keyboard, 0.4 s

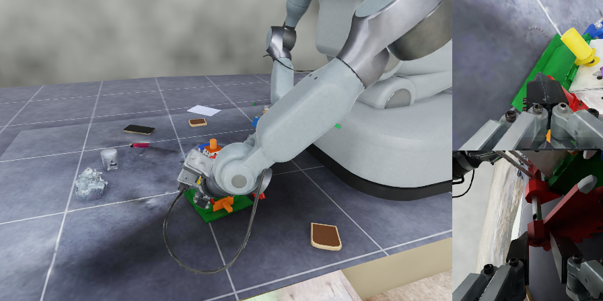R 100 492 745, -38 30 -88, -25 88 41, 22. L -83 491 627, -37 71 60, 35 -50 80, 0. Camera 584, 0 48 88, 100 0 0

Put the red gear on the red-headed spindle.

R> a8 s4 x22 L> r1
